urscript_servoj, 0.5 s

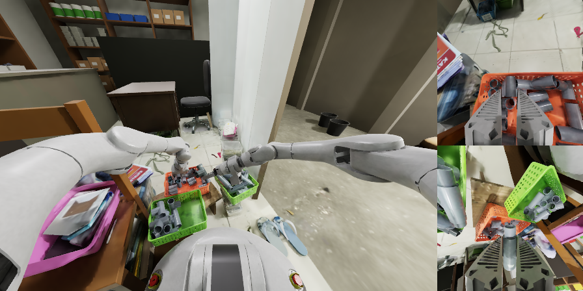R joints 28 -37 -106 -83 -88 20 -17, 569 94 197, 21 76 -62, -79 50 34, 36. L joints -34 18 133 -45 -156 22 43, 678 311 86, 32 32 -89, 36 -91 -20, 42. Base. Camera 39 23 759, 84 0 -54, 0 -100 0
servoj([0.4837, -0.6502, -1.8547, -1.4464, -1.5408, 0.3444, -0.2974]) # right
rq_move(178) # right
servoj([-0.5876, 0.3155, 2.3213, -0.7843, -2.7191, 0.3874, 0.7591]) # left
rq_move(166) # left
set_base([0.000, 0.000, 0.0000])

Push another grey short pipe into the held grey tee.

rq_move(255) # right
servoj([-0.5428, 0.2697, 2.3207, -0.6704, -2.7191, 0.4305, 0.7342]) # left
rq_move(163) # left
